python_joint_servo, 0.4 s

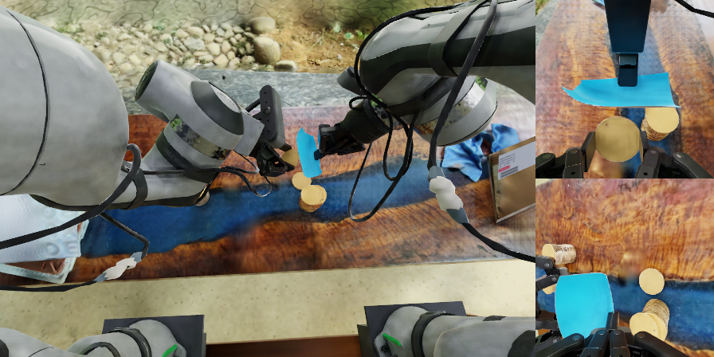R joints -1 -12 14 -152 53 133 -28, 391 -107 164, -1 54 -84, 1 -84 -54, 0. L joints -21 2 -11 -144 -74 148 121, 400 -38 137, 2 -64 -77, -100 -3 0, 51. Camera 82 18 720, 42 -1 -91, -5 -100 -1
right.servo_j([-0.013, -0.210, 0.240, -2.651, 0.917, 2.328, -0.488])
right.gripper.move(0.000)
left.servo_j([-0.359, 0.030, -0.198, -2.512, -1.300, 2.576, 2.104])
left.gripper.move(0.051)

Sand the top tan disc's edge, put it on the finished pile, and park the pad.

right.servo_j([-0.016, -0.199, 0.241, -2.650, 0.928, 2.331, -0.511])
left.servo_j([-0.359, 0.029, -0.198, -2.512, -1.300, 2.576, 2.104])
left.gripper.move(0.040)
